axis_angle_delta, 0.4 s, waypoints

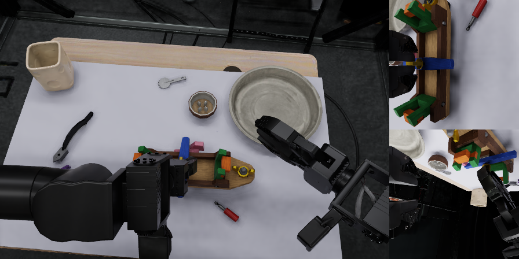R 415 -92 203, 62 75 -24, 5 27 96, 26. L 366 68 110, 49 -13 -86, 2 99 -13, 7. Camera 155 21 759, 41 3 -91, 7 -100 0

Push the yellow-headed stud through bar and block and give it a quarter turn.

right position: 0.0 0.0 -0.1; rotation: 0.64 0.61 -0.47 0.9; gripper: 2.5
left position: 0.0 0.0 -0.6; rotation: -0.01 0.55 0.83 0.2; gripper: 0.0
